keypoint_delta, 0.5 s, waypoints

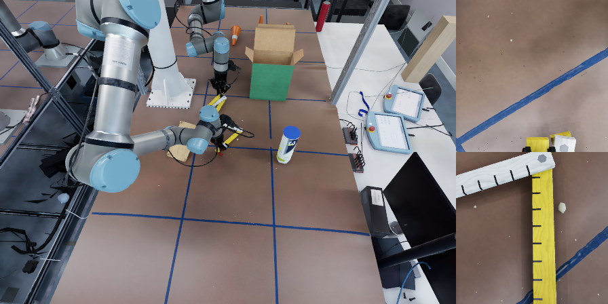R -45 975 708, 11 98 15, 74 3 -67, 22. L -50 945 1080, -5 100 -7, 81 0 -59, 21. Camera 995, 0 82 57, 100 0 0

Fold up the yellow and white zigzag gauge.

R506499622499500488474499528 L493500459484499513517499485
